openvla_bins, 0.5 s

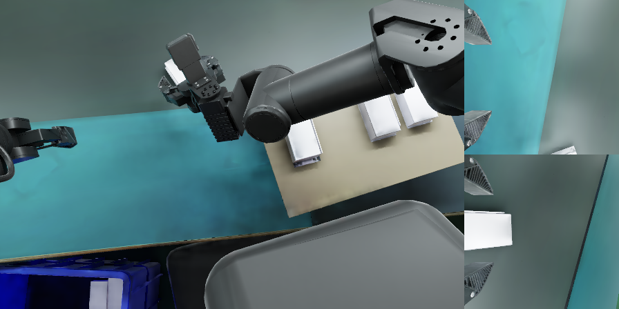R -103 -188 868, -37 -46 80, 85 -51 10, 85. L -309 -11 642, -5 1 100, 96 -27 5, 85. Camera 867, 0 -19 -98

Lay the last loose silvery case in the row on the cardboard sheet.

128 133 149 127 128 122 190 128 128 128 128 128 128 204
